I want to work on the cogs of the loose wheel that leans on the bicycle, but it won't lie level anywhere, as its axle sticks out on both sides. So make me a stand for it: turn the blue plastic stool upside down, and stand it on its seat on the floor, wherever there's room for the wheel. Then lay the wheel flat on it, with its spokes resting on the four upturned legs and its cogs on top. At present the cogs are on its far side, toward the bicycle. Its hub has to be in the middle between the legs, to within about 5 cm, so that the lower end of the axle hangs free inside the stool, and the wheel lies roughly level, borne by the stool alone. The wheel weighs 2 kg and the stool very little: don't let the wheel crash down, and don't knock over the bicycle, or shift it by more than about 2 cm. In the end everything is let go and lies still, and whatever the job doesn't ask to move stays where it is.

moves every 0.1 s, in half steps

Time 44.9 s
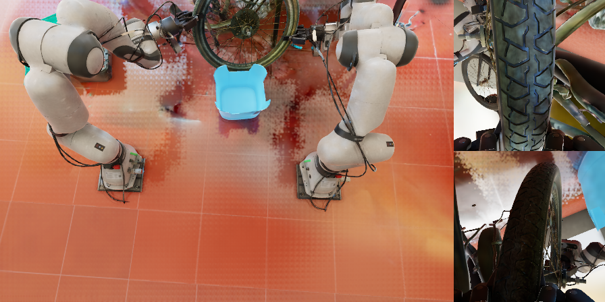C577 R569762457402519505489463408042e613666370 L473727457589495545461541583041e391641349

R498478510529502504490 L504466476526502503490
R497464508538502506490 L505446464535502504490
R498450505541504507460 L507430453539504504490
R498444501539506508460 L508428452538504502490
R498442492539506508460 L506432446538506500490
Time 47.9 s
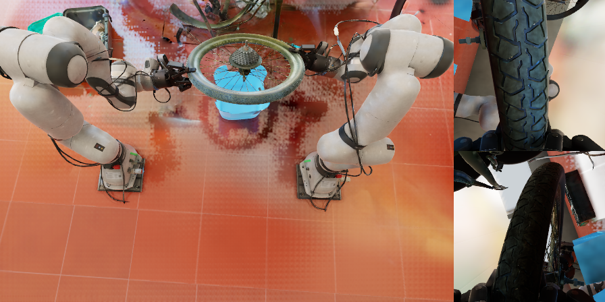C577 R565739415404480518476592470043e619647352 L471725379596472495475410535040e386636340

R497484466525498506490 L497524455523504498490
R498490468524498504490 L498532459523504498490
R498486468534498506490 L498536459532504498490
R497486475524498504490 L500524467522504496490
R500492480520498506490 L500528476518504496490
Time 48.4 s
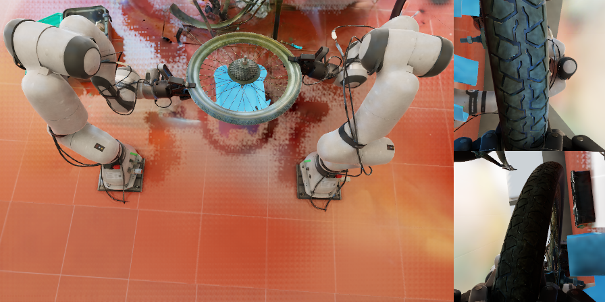C577 R565742408404478514476597491043e619649354 L470736371596474488476404514040e390641349

R499488485525498506490 L502528481523502498490
R499490485522496505490 L500526482521502497490
R498502492509496505490 L501520488505502497490e505518529
R500502496503496505490 L502512495e500516524
R499508498501498506490 L501514497
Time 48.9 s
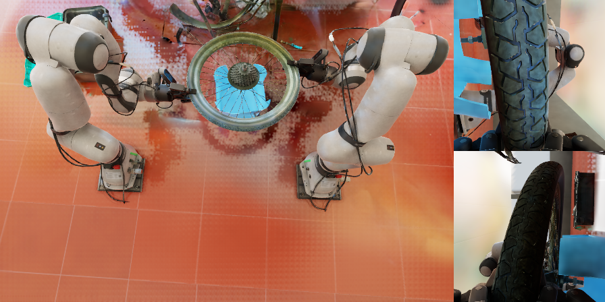C577 R564746406403477511477597502043e620652357 L470745369596476485476403504040e393645355

R500506496501498506490 L503514496
R501498497501498506490 L503506496
R500486500503498505490 L503494496
R500486500501496506490 L503494496
R499492498501496506490 L503498496
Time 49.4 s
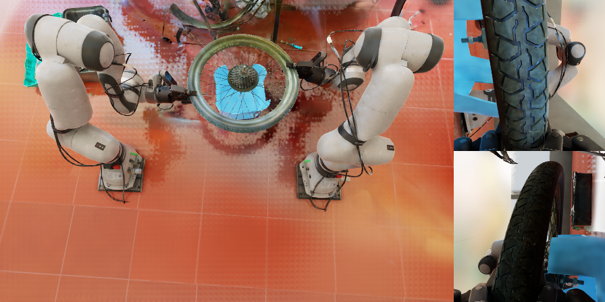C577 R565749406404476511476597502043e620655360 L470748369596476484476403503040e395648359

R499496498501498506490 L502502495
R500502496 L502504495
R500508496 L501504497
R500508496
R498508496
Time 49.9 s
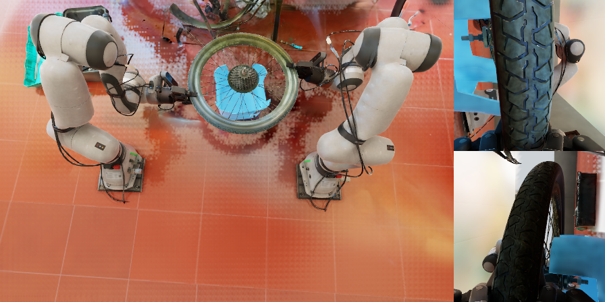C577 R565749406404474511474597503042e620656362 L470750369596475484475403502041e396650361

R498506496 L500496496
R498506496 L500496496
R498506496 L500496496
R498506496 L501496497
R498506496
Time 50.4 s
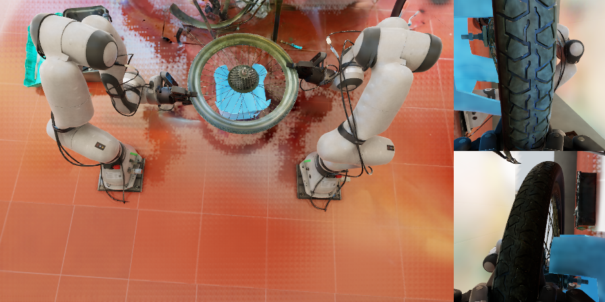C577 R565749406404474511474597502042e620657362 L470750369595475484475403504042e396651361

R498506496
R498506496
R498506496500498500540 L499498498499500498540
R498506496500498500540 L500498500499500498540
R499506498500498500540 L500498500502500499540
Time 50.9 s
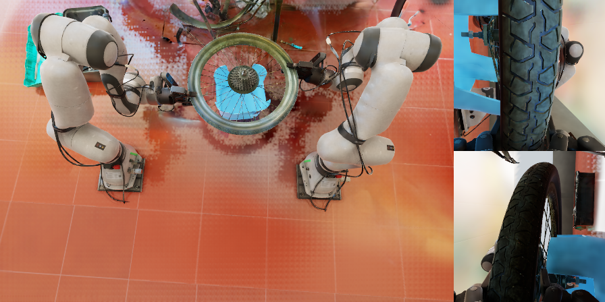C577 R564750406404474511475597502055e620657362 L470750368595474484475403507052e396651361

R501500497499498503538 L499498503506500499540
R502496499501498502529 L498502501503500501532
R502498499500498500520 L500508500503500501523
R500498500500500500510 L500504500503500501515
L500502500500500500506
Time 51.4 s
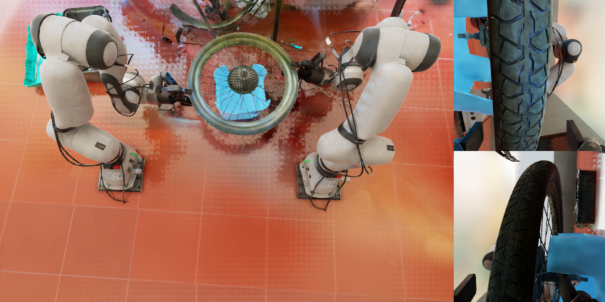C577 R565750406404474510474597502089e621657362 L470749369595474484474403505089e395651362

hold
hold
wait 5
R530504497 L471504505
R559506494 L443506509
R565506492 L439504511
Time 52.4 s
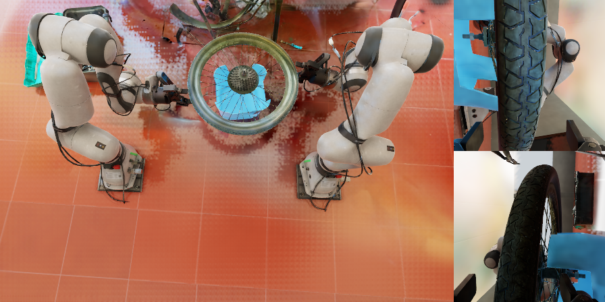C577 R571751405404474511474597502089e623658362 L463750370595474484475403505089e394651363

R559500494 L443496511
R545496492 L454494506
R550494494 L451492508
R535496495 L467492505
R524468495 L478464501
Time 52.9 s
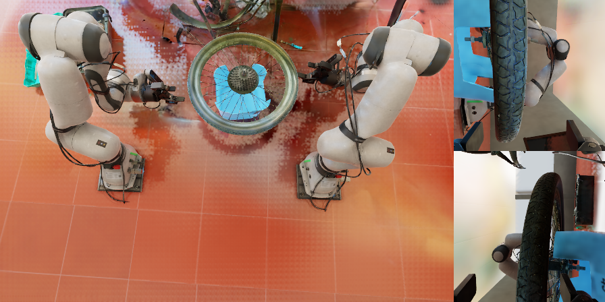C577 R582749404404474511474596503089e628658361 L453749372595474484474404505089e388651364

R520438495 L479434503
R519448498 L479446503
R512480497 L489482501
R497512495 L503510496
R496510497 L504506500
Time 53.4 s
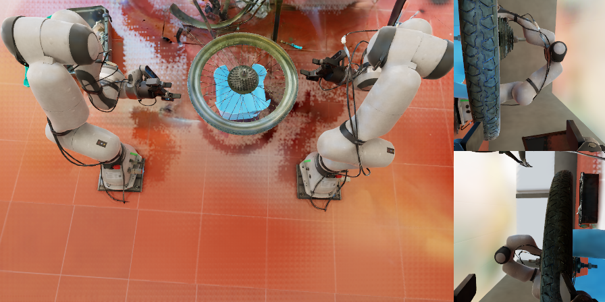C577 R585742404404474511474597502089e628653357 L450741372595474484474404505089e385645357

hold
hold
hold
R498502496
hold
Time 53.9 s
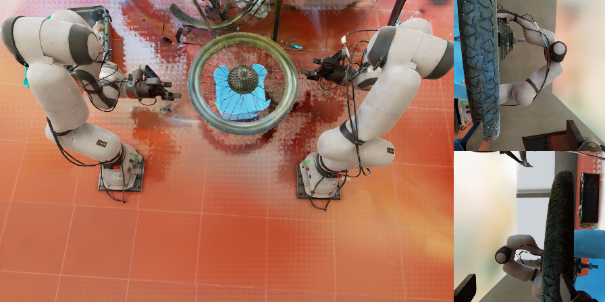C577 R585742404404474511474597502089e628653357 L450741372595474484474403505089e385645357

hold
hold
hold
hold
hold
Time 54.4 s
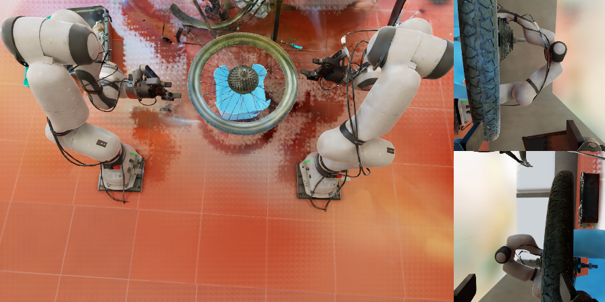C577 R585742404404474510474597502089e628654357 L450741372595474484474403505089e384645357

hold
hold
hold
hold
hold
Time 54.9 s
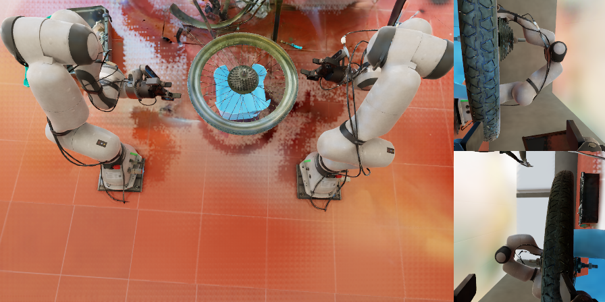C577 R585742404404474510474597502089e628654357 L450741372595474484474403505089e384645357

done
